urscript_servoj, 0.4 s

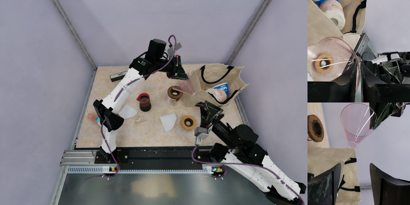R joints 49 9 31 -20 10 -81, 184 -195 304, 78 63 1, 10 -14 99, 50. L joints -40 116 131 -42 40 -37, 323 -118 356, 11 -93 -34, -52 -35 78, 6. Camera -106 20 854, 50 3 -87, 1 -100 -3
servoj([0.8597, 0.1649, 0.5396, -0.3504, 0.1815, -1.4121]) # right
rq_move(108) # right
servoj([-0.6981, 2.0314, 2.2885, -0.7290, 0.6973, -0.6426]) # left
rq_move(238) # left

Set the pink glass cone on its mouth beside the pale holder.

servoj([0.7261, 0.2384, 0.4737, -0.1966, -0.0146, -1.4258]) # right
rq_move(109) # right
servoj([-0.6633, 1.9787, 2.1005, -0.5168, 0.8468, -0.8119]) # left
rq_move(255) # left
